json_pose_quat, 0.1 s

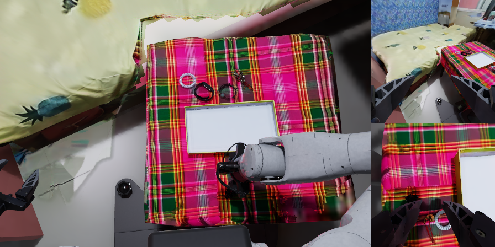R 232 -134 56, 4 23 -97, 100 -9 2, 46. L 256 403 261, 75 -33 -57, -38 -92 3, 79. Camera 86 14 1169, 27 -2 -96, -8 -100 0
{"right": {"position": [0.232, -0.134, 0.056], "rotation": [0.073, -0.733, -0.669, -0.094], "gripper": 0.046}, "left": {"position": [0.256, 0.403, 0.261], "rotation": [0.104, 0.870, -0.166, 0.452], "gripper": 0.079}}

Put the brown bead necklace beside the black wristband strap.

{"right": {"position": [0.184, -0.132, 0.054], "rotation": [0.071, -0.714, -0.692, -0.079], "gripper": 0.047}}
